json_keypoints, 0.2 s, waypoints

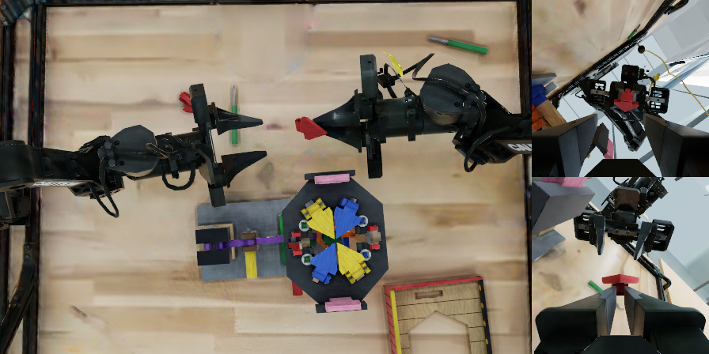R 120 -63 129, -5 98 -18, 73 16 66, 7. L 101 34 122, 19 -97 -12, 81 9 58, 50. Camera 3 -4 870, 5 3 -100, 0 -100 -3
{"right": {"points": [126.1, -180.6, 150.2, 109.8, -64.9, 119.8, 129.8, -60.5, 137.9]}, "left": {"points": [78.2, 150.4, 136.4, 129.4, 36.6, 141.7, 72.6, 30.6, 101.5]}}

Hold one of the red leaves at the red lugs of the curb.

{"right": {"points": [126.9, -180.2, 149.4, 112.1, -63.7, 122.9, 126.9, -60.5, 136.0]}, "left": {"points": [75.7, 143.8, 136.3, 128.1, 30.9, 148.6, 73.3, 22.7, 105.2]}}
